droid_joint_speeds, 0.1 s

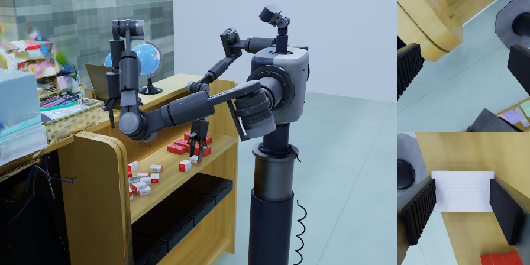R joints -2 71 -22 -90 87 55 3, 420 -175 30, 7 19 -98, 93 -37 -1, 45. L joints -157 -77 117 -102 -70 148 -23, 462 385 371, -2 -1 -100, -68 -73 2, 74. Camera -329 1657 883, 35 -87 -34, -93 -37 0

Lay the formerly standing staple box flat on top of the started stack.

[0.33, 0.38, 0.07, -0.26, -0.33, 0.33, 2.64, 0.54, 0.00, 0.00, 0.00, 0.00, 0.00, 0.00, 0.00, 0.01]
